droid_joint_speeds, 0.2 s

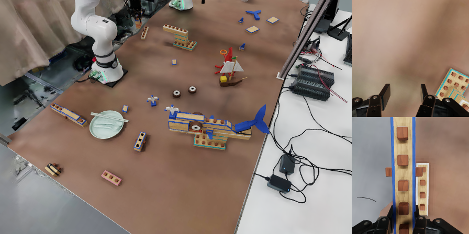R joints 93 10 10 -134 -1 145 -10, -126 -25 113, -2 1 -100, 91 41 -1, 32. L joints -65 -19 17 -143 6 124 -79, 294 218 247, -1 1 -100, 45 -89 -1, 52. Camera 838 -1160 901, -28 50 -82, 88 48 -1

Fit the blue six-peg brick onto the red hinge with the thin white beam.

[0.07, -0.01, -0.07, 0.00, 0.02, -0.01, -0.02, 1.00, 0.00, 0.00, 0.00, 0.00, 0.00, 0.00, 0.00, 0.40]
